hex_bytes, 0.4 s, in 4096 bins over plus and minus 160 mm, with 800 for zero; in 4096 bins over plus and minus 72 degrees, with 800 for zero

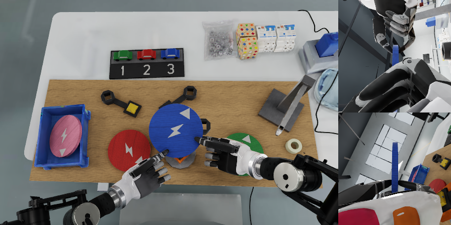R 37 664 178, -92 -8 38, 8 91 40, 9, tips -24 127 187, -25 161 192, -32 130 140, -50 131 138, -69 135 136. L -29 681 152, 72 -33 61, 11 92 38, 10, tips 24 131 187, 25 164 193, 33 132 139, 50 134 137, 68 137 135. Camera 875, -4 94 35, 100 4 0

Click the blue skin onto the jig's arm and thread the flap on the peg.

7FD7FF8008007FF7FDFFF8008008008008008008008008008008008008008008008057FE800800800800A5480A79A82280B85A823800800800800800800800800800
